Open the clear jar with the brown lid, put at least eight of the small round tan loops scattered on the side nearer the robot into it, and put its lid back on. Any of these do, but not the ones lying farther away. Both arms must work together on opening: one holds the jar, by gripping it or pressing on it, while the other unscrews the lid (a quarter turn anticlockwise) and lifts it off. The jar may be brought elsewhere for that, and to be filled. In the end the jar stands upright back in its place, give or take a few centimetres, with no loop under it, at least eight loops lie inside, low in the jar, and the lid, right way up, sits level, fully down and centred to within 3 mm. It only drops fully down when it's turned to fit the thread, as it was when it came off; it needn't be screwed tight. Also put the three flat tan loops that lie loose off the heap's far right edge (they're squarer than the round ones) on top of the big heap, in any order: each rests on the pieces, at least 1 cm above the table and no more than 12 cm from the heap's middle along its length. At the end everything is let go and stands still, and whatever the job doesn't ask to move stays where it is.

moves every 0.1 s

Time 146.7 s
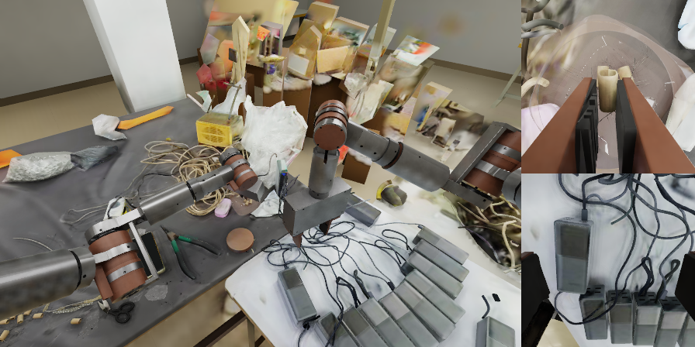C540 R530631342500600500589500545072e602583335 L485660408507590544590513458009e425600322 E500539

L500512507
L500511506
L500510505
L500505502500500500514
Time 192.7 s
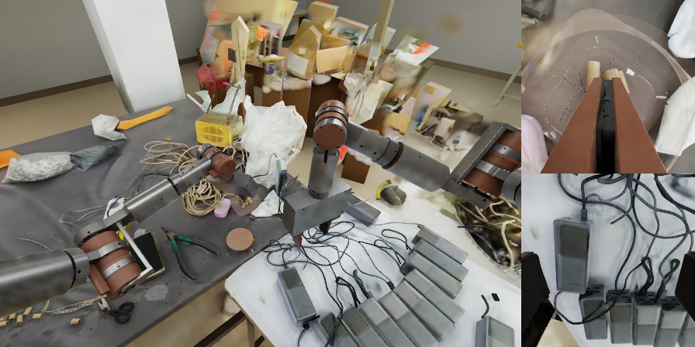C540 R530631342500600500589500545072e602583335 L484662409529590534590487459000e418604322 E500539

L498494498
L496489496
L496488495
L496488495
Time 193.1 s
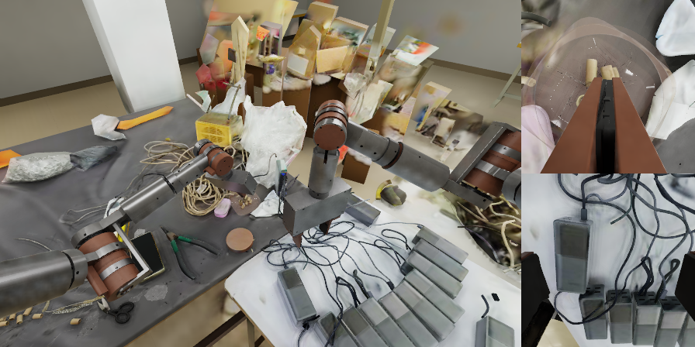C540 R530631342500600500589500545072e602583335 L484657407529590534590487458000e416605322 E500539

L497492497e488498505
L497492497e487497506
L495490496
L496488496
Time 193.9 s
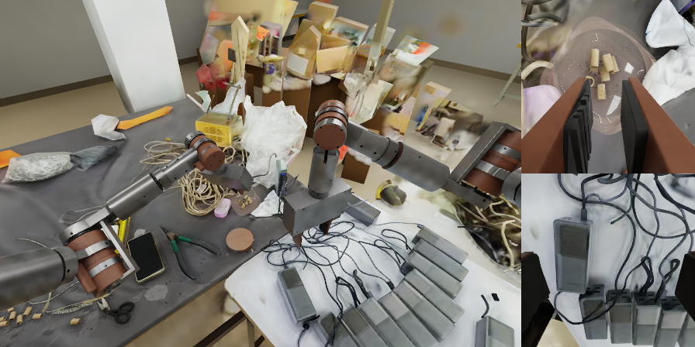C540 R530631342500600500589500545072e602583335 L481650404529590533590486458015e410605324 E500539

L497494498500500500512
hold
hold
hold
L493497503500499501500e499501500
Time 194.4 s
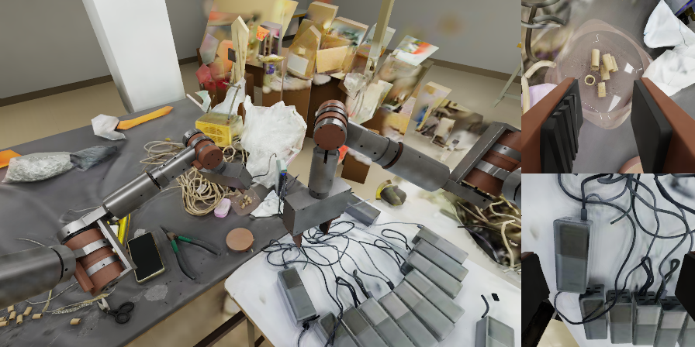C540 R530631342500600500589500545072e602583335 L480648403529590533590486458027e408604325 E500539

L475490509501498503500e495501500
L451480515501496505500e490502500
L428473518500493506500e486503500
L409470515499491507500e483504499
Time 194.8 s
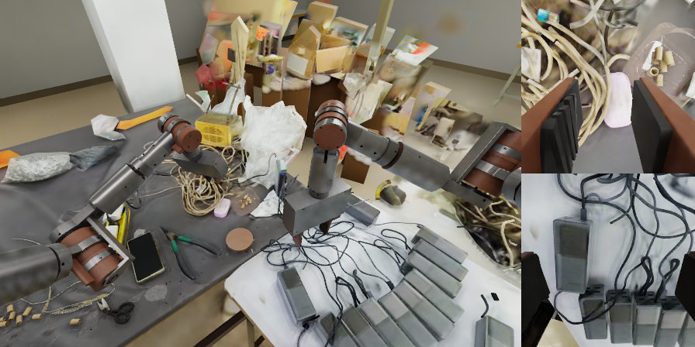C540 R530631342500600500589500545072e602583335 L460640408520592535593493464027e405605325 E500539

L394470506497489507500e482505498
L386473493495487506500e482505498
L387478479493486505500e483505497
L395483466491485503500e484504497
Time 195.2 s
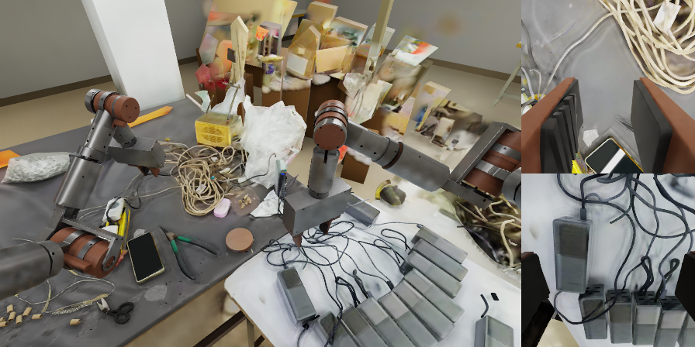C540 R530631342500600500589500545072e602583335 L411629404504596529598502481027e397607324 E500539

L410488458490486500500e486503497
L431493457490488498500e489502498
L452497465493491498500e492502498
L473498478496495498500e496502498
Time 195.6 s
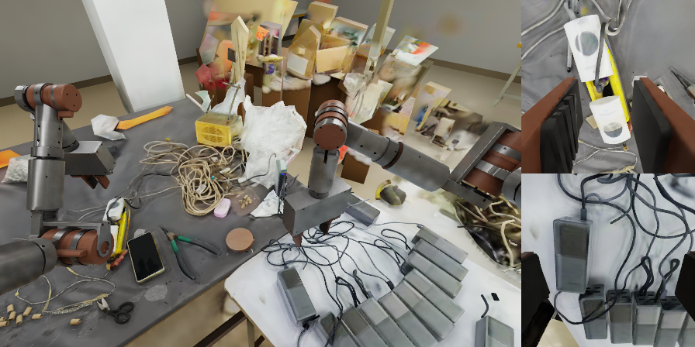C540 R530631342500600500589500545072e602583335 L379625385501599515600500499027e393608323 E500539

L491499492e499500500
hold
hold
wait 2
L496503499e499502499
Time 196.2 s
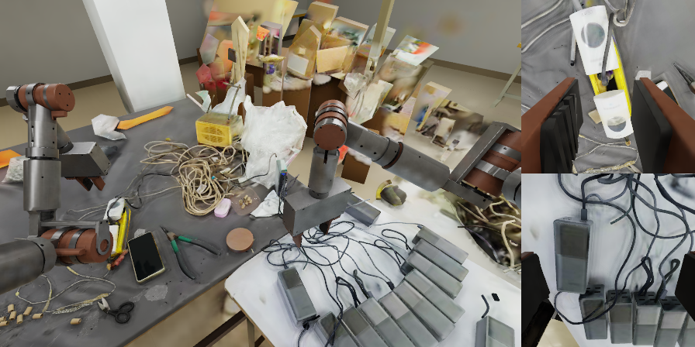C540 R530631342500600500589500545072e602583335 L377625384501599514600499500027e392608322 E500539

L483509495499497499500e496505496
L468517490499493498500e491509493
L454526483499491498500e487514489
L442532474498489498500e484517486
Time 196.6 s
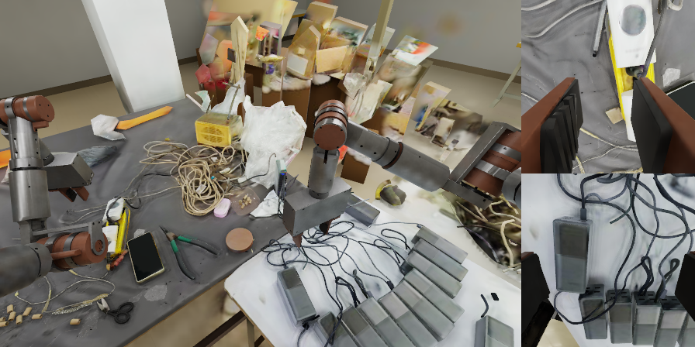C540 R530631342500600500589500545072e602583335 L361633378502599513599496511027e388612319 E500539

L434536464497487498500e482517485
L430539454496486498500e481518483
L430539446496486499500e481518481
L433537439496486500500e481517480
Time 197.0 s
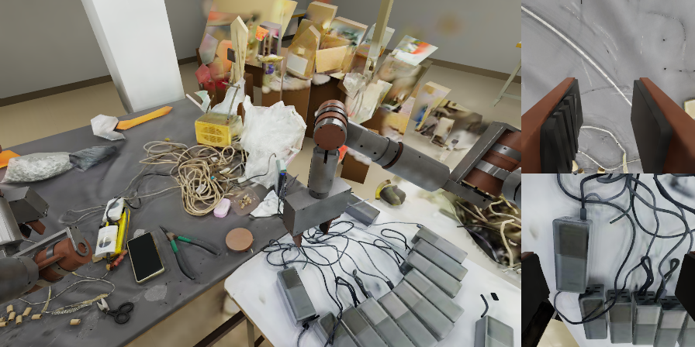C540 R530631342500600500589500545072e602583335 L335648361502600509596496528027e381619312 E500539

L439535434496486500500e482516480
L447531433496487500500e484513482
L457526436496488500500e486511484
L468520445496490500500e489508487
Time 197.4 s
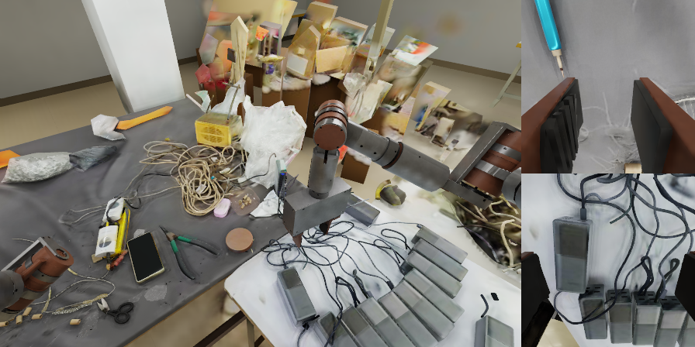C540 R530631342500600500589500545072e602583335 L310662329500600503588499548027e374625304 E500539

L478514458497493500500e492506491
L488508476499496500500e495503494
L496503491e498501498
L499500498
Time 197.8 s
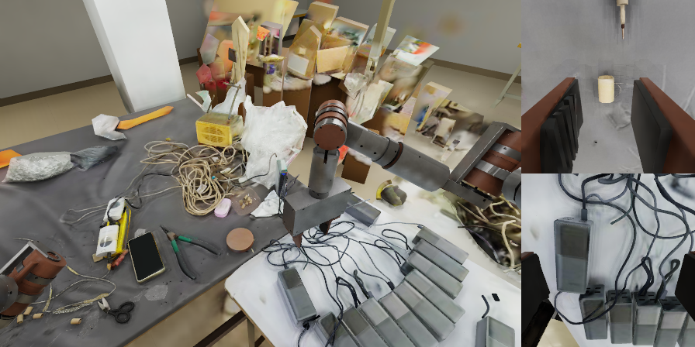C540 R530631342500600500589500545072e602583335 L306665321500600501586500552027e372627302 E500539

hold
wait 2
L500504499e502502499
L501512498e504505496
L502513497e504506495
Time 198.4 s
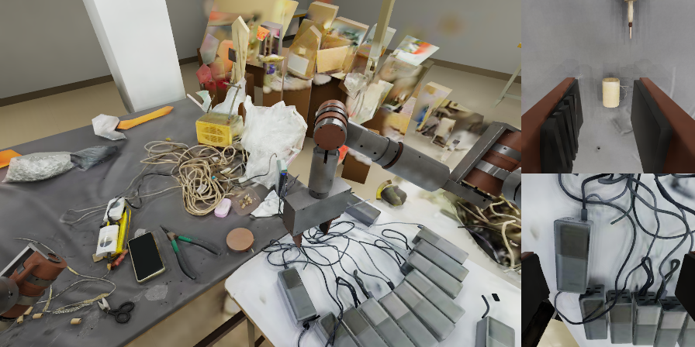C540 R530631342500600500589500545072e602583335 L305667320499600501585500552027e373627301 E500539

L501507498e502503497
hold
hold
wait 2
L501503500
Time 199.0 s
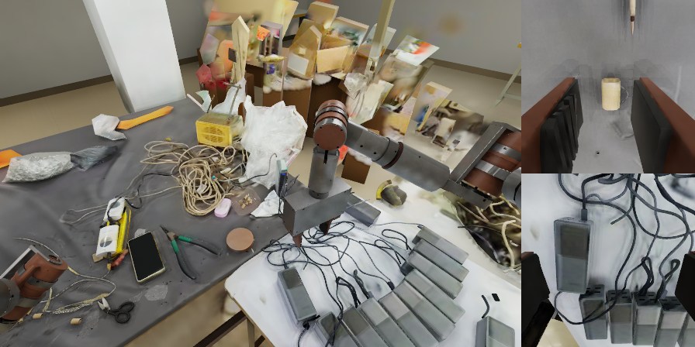C540 R530631342500600500589500545072e602583335 L305669320499600501585500552027e373628300 E500539

L502505500
L502506500
L501507500
L501506500
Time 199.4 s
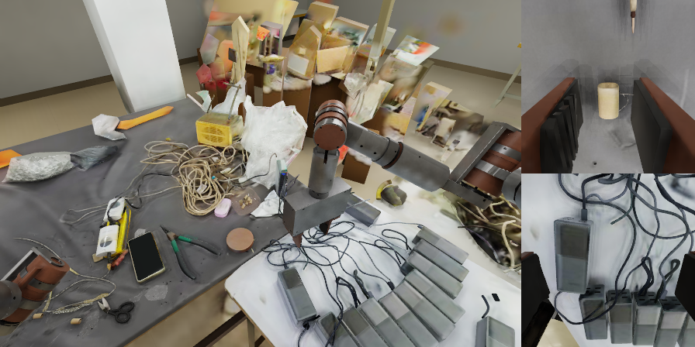C540 R530631342500600500589500545072e602583335 L306671320499600501585500552027e374629299 E500539

L501504500
L500502500500500500473
L500500500500500500473
L500500500499500500489
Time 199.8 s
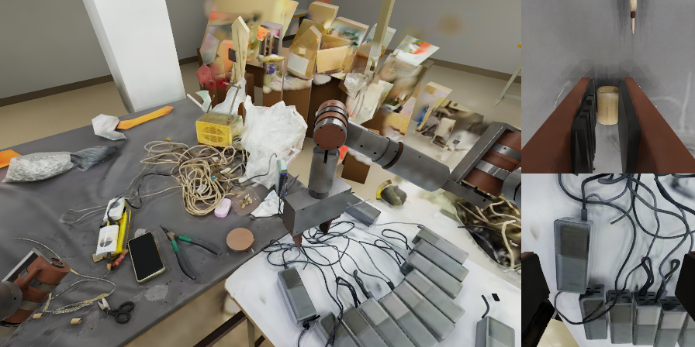C540 R530631342500600500589500545072e602583335 L306672320499600501585500552012e374629299 E500539

L500500500500500500489
L500500500500500500489
L500494500
L500488500
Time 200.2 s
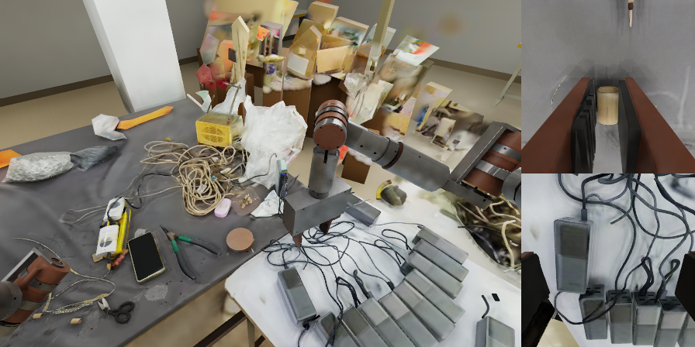C540 R530631342500600500589500545072e602583335 L306672319500600500585500552012e374629299 E500539

L500487500
L500486501
L499486501
L499492500
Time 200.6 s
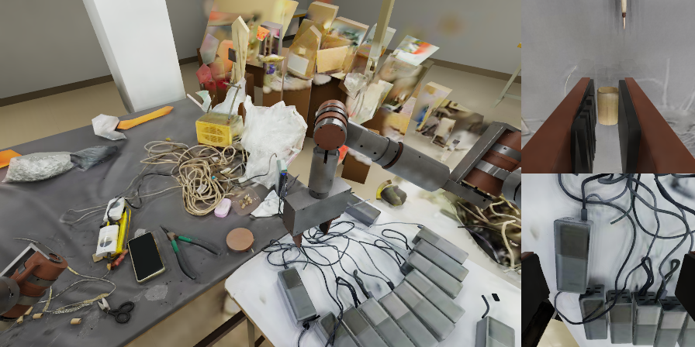C540 R530631342500600500589500545072e602583335 L306666319500600500585500552012e373627301 E500539

hold
hold
hold
L505499507e503499502
L517494523501504499490e509497506
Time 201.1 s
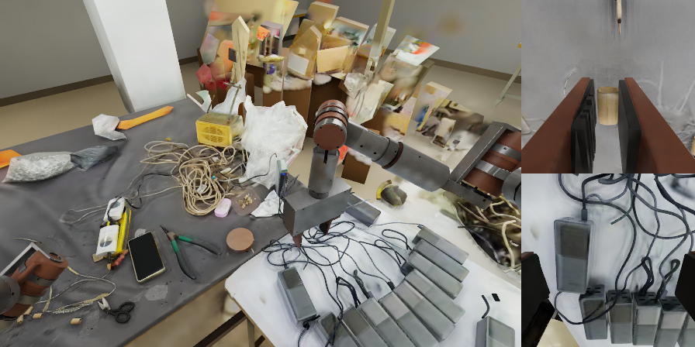C540 R530631342500600500589500545072e602583335 L307665320499600500585500552012e373627301 E500539

L534487543502509499490e517494512
L551480559502512499490e526491517
L566472568503515499490e532487520
L577464571504517500490e536483522
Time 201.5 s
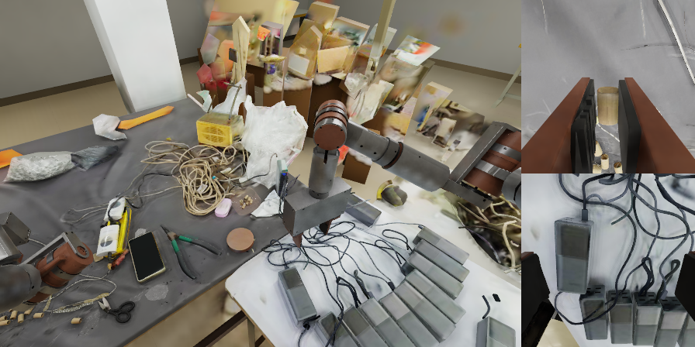C540 R530631342500600500589500545072e602583335 L332654348502600504594497534012e385622309 E500539

L585457568505518501490e538480522
L587452559505518501490e537478520
L582451548505516502490e534477518
L573455536506514503490e531479514
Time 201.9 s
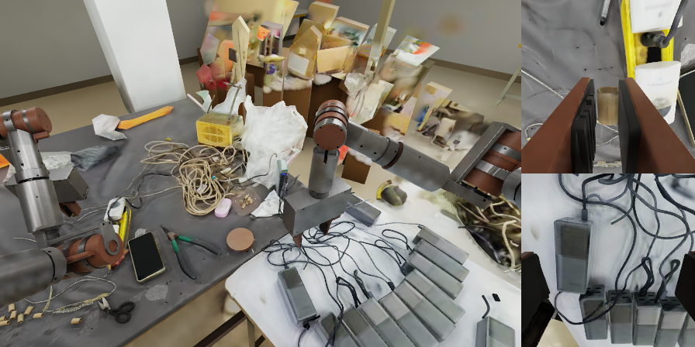C540 R530631342500600500589500545072e602583335 L367635372501599511600498509012e400614318 E500539

L556464524505510502490e524484509
L532478512503506501490e514489506
L512491504e505496502
L503499501
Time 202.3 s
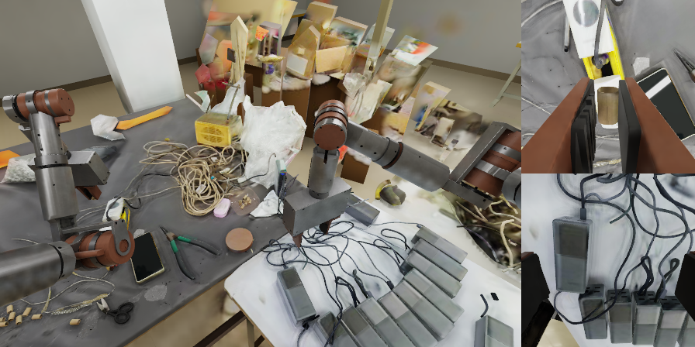C540 R530631342500600500589500545072e602583335 L379627377501599515600499501012e406610320 E500539

hold
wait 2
L504500505501501501490e501499500
L517501520503504502490e503499500
L536503537506508502490e506499500
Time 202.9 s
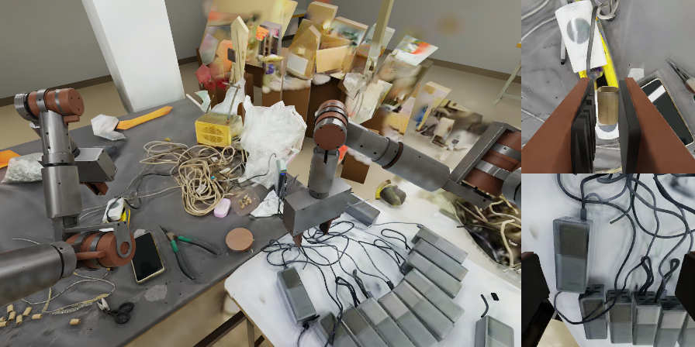C540 R530631342500600500589500545072e602583335 L382627381500598517600501499012e406610320 E500539

L557506548509511502490e509499499
L578510550510513500490e512500499
L597515545509515498490e514499499
L610519535508515496490e515499499
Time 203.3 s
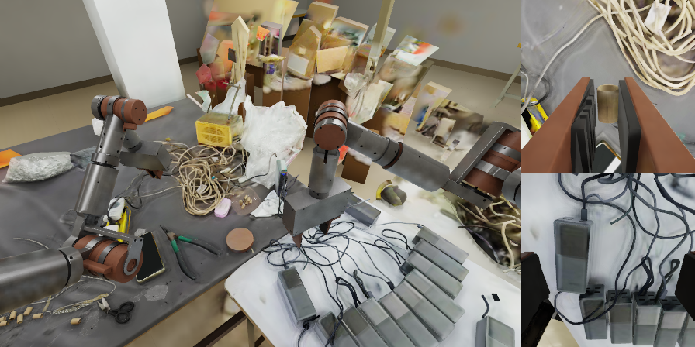C540 R530631342500600500589500545072e602583335 L422632406507594533597501478012e412609320 E500539

L615525520506514493490e516499498
L611529504504512492490e516500497
L600529492501510492490e514499497
L582527487499508493490e513498498
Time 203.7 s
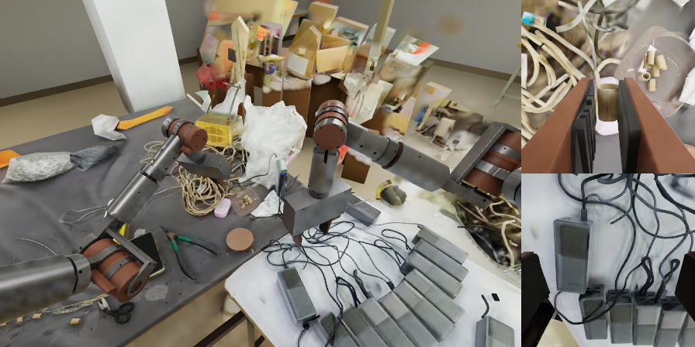C540 R530631342500600500589500545072e602583335 L464642408523591536592491463012e418609319 E500539

L559521486499505495490e510499498
L533513489499502497490e505500498
L511505496e502500499
L502501499
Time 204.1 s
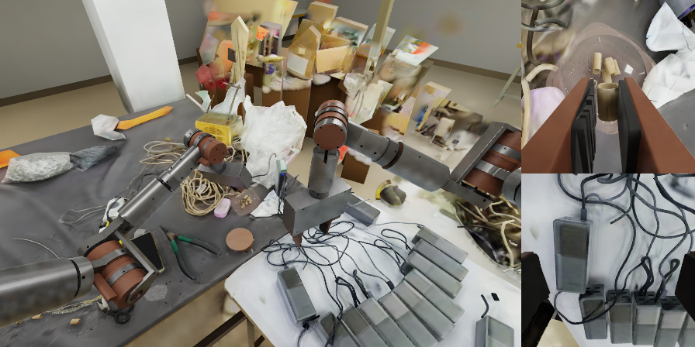C540 R530631342500600500589500545072e602583335 L480648404529590533590486459012e420608318 E500539

hold
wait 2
L501505502
L503511504
L503513505
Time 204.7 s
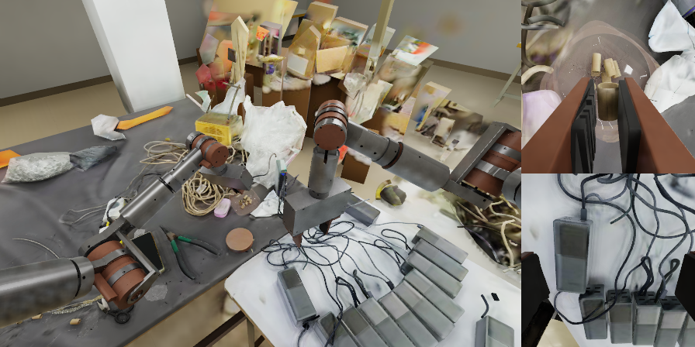C540 R530631342500600500589500545072e602583335 L481652405529590533590486459012e420608318 E500539

L502511504e490495507
L503511504e488494509
L503512505
L503512504
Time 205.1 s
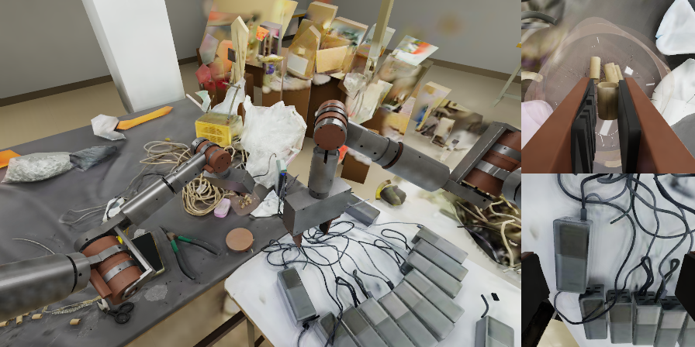C540 R530631342500600500589500545072e602583335 L483657407529590533590486459011e418606321 E500539

L504512504
L504512504
L504512504e496492507
L504512504e496490508
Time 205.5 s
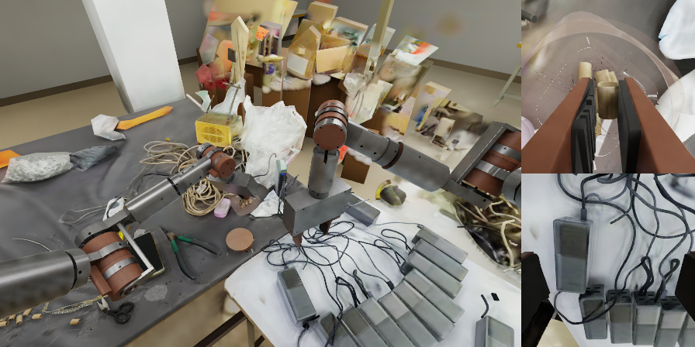C540 R530631342500600500589500545072e602583335 L485662409530589533590485459011e419604322 E500539

L500506503
L500502501500500501514
L500500500500500500505
hold
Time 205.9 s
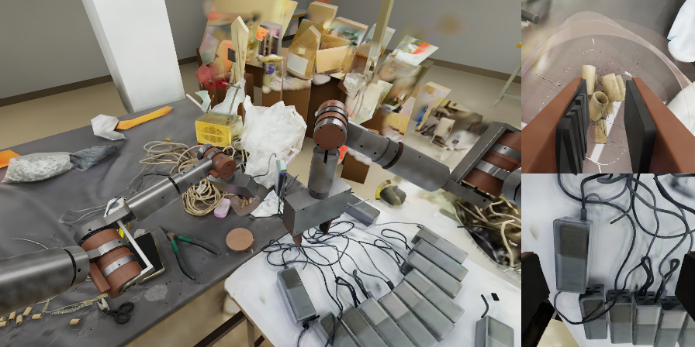C540 R530631342500600500589500545072e602583335 L485663410529590533590486459018e419603323 E500539

hold
hold
hold
hold
L499495498
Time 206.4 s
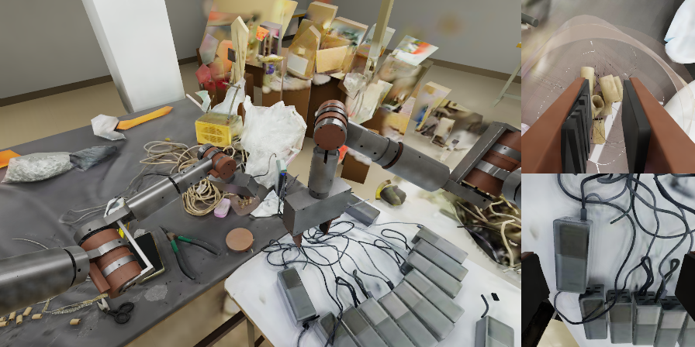C540 R530631342500600500589500545072e602583335 L485662410530589533590486459016e418603323 E500539

L497489496
L496488496
L496488496e487500505
L496488496e486498506
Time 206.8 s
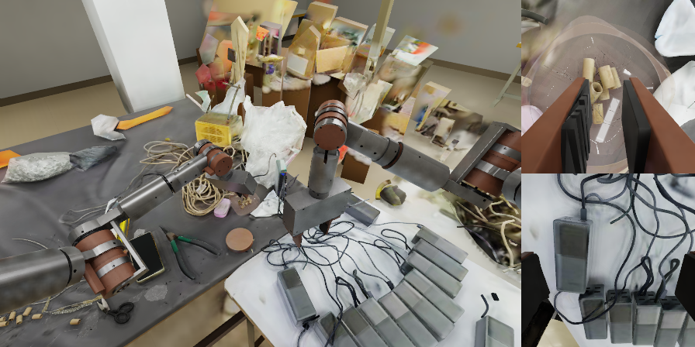C540 R530631342500600500589500545072e602583335 L484658407530590533590485459016e415604323 E500539

L494489497
L496488497
L497488496
L496488496
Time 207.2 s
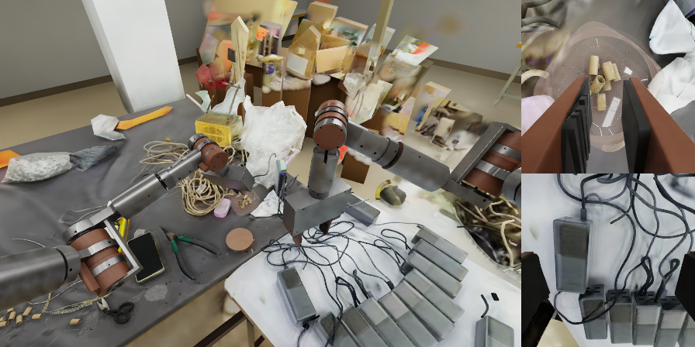C540 R530631342500600500589500545072e602583335 L482652406529590533590486459016e412604324 E500539

L496488496
L496488496500500500517e489497504
L496488496500500500517e489496505
L497494498
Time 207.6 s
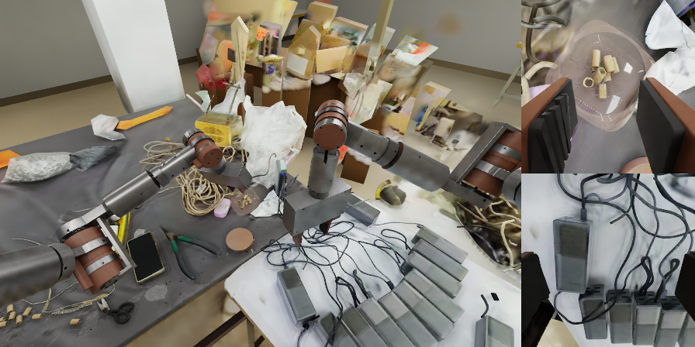C540 R530631342500600500589500545072e602583335 L480648404529590533590486459033e408603325 E500539

hold
hold
hold
L499495496501500501500e498501500
L495483485501501503500e495502500
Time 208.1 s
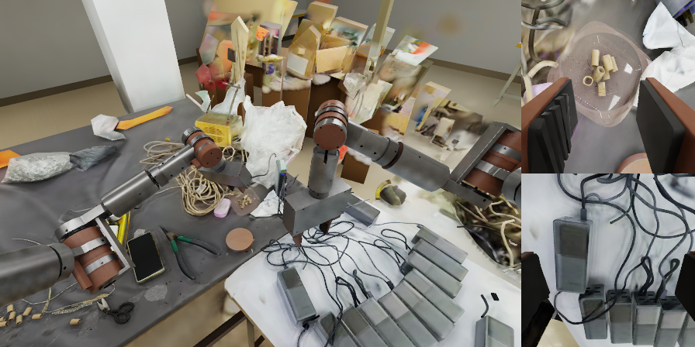C540 R530631342500600500589500545072e602583335 L480645402528590533590487458033e407603325 E500539

L490469474502501505500e492503500
L486463466503500506500e489504500
L483463463504501506500e489504500
L481470468504500505500e490504499
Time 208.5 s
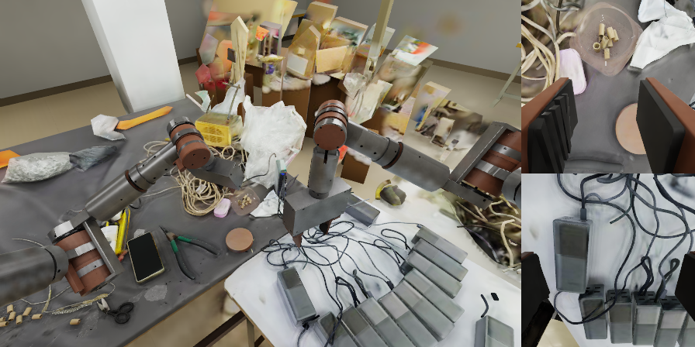C540 R530631342500600500589500545072e602583335 L473630387520591537591497458033e404605325 E500539

L487482479503500503500e494502500
L495493492e498501500
hold
hold
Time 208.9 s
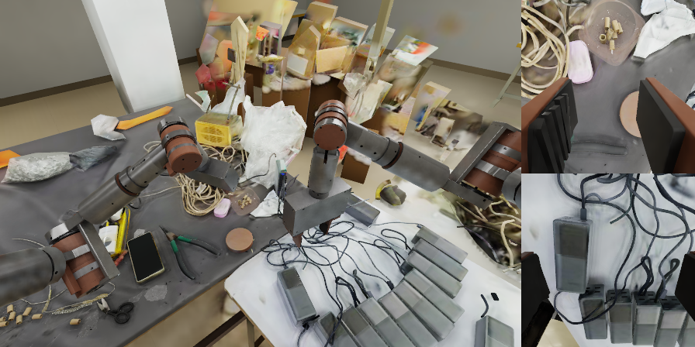C540 R530631342500600500589500545072e602583335 L471627383518590539591500458033e402605325 E500539

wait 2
B504503504
B508505508
B512508511
B515509513
B517510514
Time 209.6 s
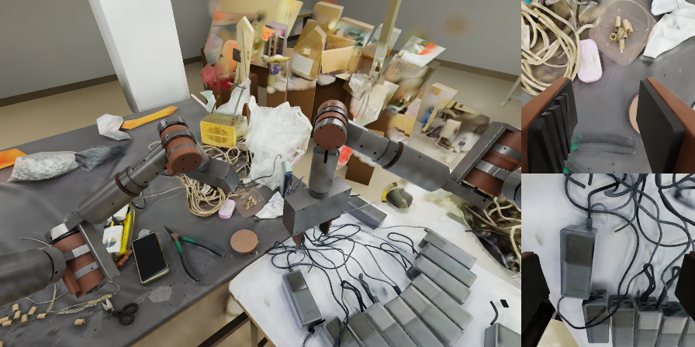C540 R526628342500600500589500545072e598580334 L467624383518590539591500458033e398603325 E500539

B517509514
B517509514
B517509514
B517509514
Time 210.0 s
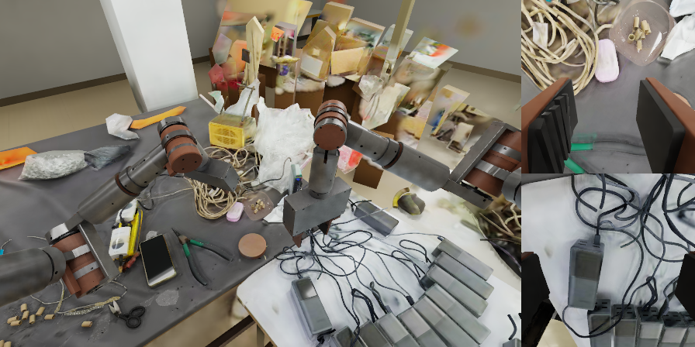C541 R527630342500600500589500546072e599582335 L467626382517590539591500459033e400604323 E500539

B518509515
B518509515
B518509515
B517509515
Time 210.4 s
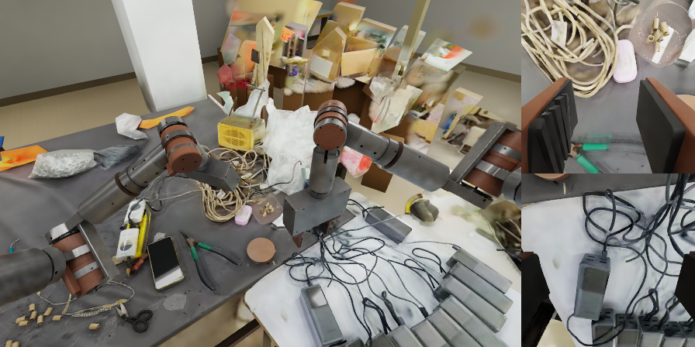C541 R531632341500600500589500545072e603583334 L471628382518590539591500458033e403606323 E500539

B517509514
B517509514
B517509514
B517509515
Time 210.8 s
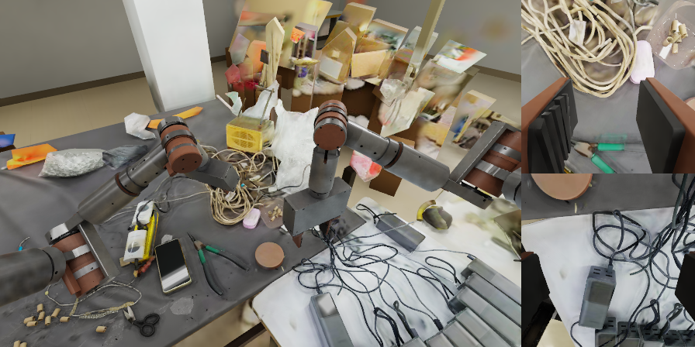C540 R530629341500600500589500545072e602581334 L470625382518590539591500458033e402603323 E500539

B517509515
B517509515
B517509515
B517509515
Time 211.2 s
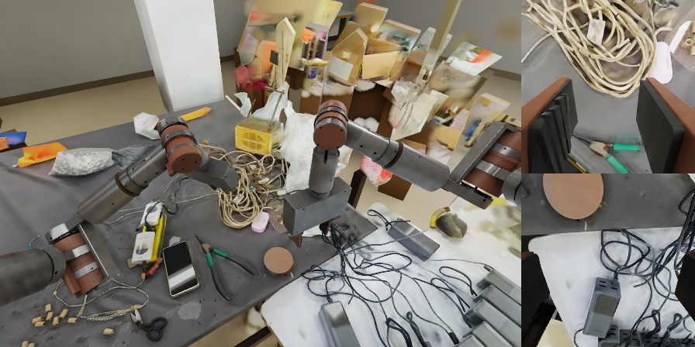C541 R529633343500600500589500545072e602585336 L470629384518590539591500458033e402607325 E500539

B517509514
B517509514
B517510514
B517510515
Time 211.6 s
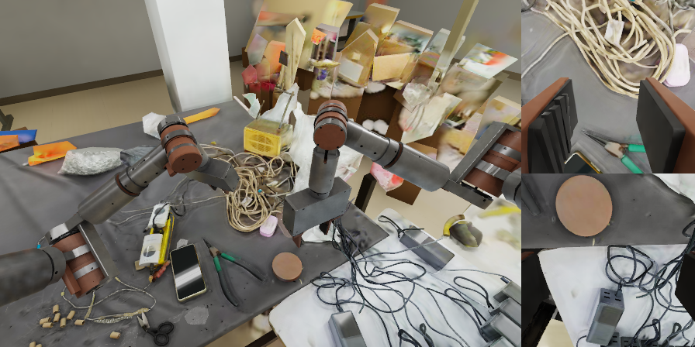C540 R526633347500600500589500545072e599585340 L467629388518590539591500458033e399608329 E500539

B517510515
B517510515
B517510515
B512508511
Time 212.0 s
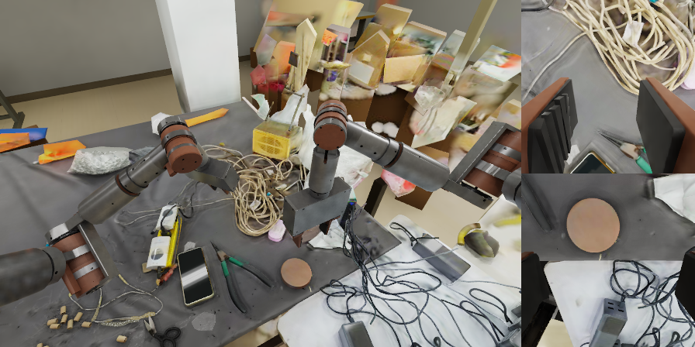C541 R526633341500600500589500546072e598585334 L466629381517590539591500460033e399607321 E500539

B508505507
hold
hold
hold
